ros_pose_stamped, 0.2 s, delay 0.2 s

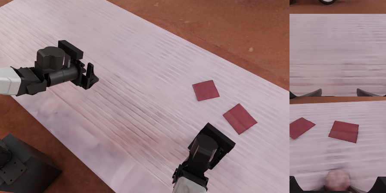R 477 -248 13, 85 -9 -52, -11 -99 1, 48. L 417 268 83, 86 0 -51, 0 -100 1, 71. Camera 183 -193 698, 41 32 -86, 62 -79 0
right_pose: {position: {x: 0.4769, y: -0.2478, z: 0.0133}, orientation: {x: 0.870, y: -0.045, z: 0.490, w: 0.029}}
right_gripper: {position: 0.0478}
left_pose: {position: {x: 0.4170, y: 0.2682, z: 0.0831}, orientation: {x: 0.868, y: 0.004, z: 0.497, w: 0.005}}
left_gripper: {position: 0.0709}

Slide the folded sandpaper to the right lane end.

right_pose: {position: {x: 0.4776, y: -0.1739, z: 0.0115}, orientation: {x: 0.874, y: -0.038, z: 0.485, w: 0.016}}
right_gripper: {position: 0.0430}
left_pose: {position: {x: 0.4172, y: 0.2682, z: 0.0832}, orientation: {x: 0.868, y: 0.004, z: 0.497, w: 0.005}}
left_gripper: {position: 0.0715}
